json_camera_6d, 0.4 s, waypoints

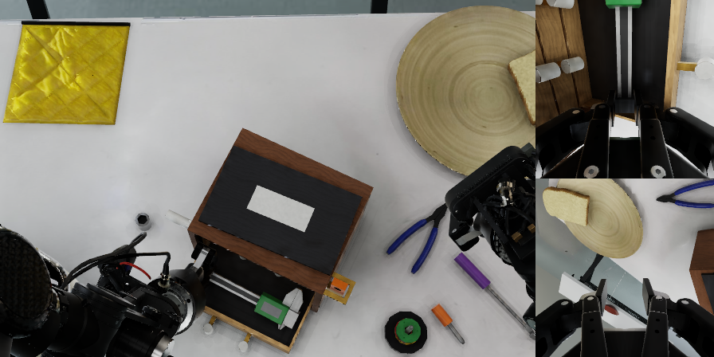R 259 -1 959, -1 -35 93, -76 61 23, 42. L -90 138 1158, 22 -14 97, -42 88 22, 22. Camera 1175, 0 -33 -94
{"right": {"position": [0.259, -0.001, 0.959], "rotation": [0.650, 0.709, 0.273, -0.760, 0.609, 0.226], "gripper": 0.042}, "left": {"position": [-0.090, 0.138, 1.158], "rotation": [0.880, 0.456, -0.133, -0.423, 0.879, 0.218], "gripper": 0.022}}

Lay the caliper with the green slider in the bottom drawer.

{"right": {"position": [0.259, -0.001, 0.959], "rotation": [0.652, 0.707, 0.275, -0.758, 0.611, 0.227], "gripper": 0.044}, "left": {"position": [-0.090, 0.138, 1.158], "rotation": [0.880, 0.456, -0.134, -0.423, 0.880, 0.219], "gripper": 0.033}}
